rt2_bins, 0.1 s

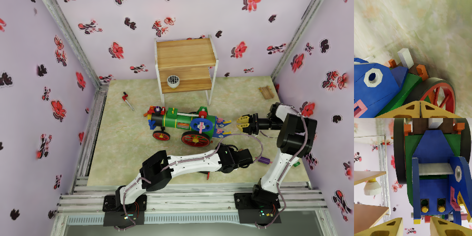R 336 -253 138, 16 96 -23, -99 17 1, 21. L 211 -139 117, 66 -6 -75, -65 46 -60, 0. Camera -129 44 961, 53 1 -85, -1 -100 -2

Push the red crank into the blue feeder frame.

0 128 128 128 128 128 128 198 128 128 128 128 128 128 255
